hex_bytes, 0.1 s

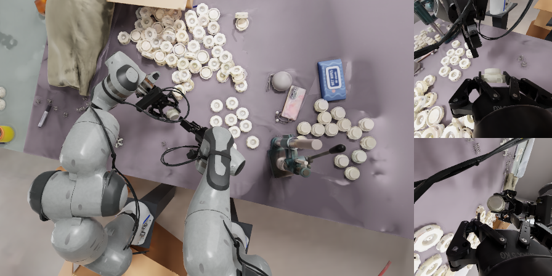R -150 885 87, -67 50 56, -50 -85 17, 83. L -214 917 117, 52 64 -56, -82 22 -52, 64. Camera 1025, -6 100 1, 100 6 0

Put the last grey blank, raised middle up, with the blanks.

80E80B82F7B47FB8750017EC7DF7F1810836787BBE
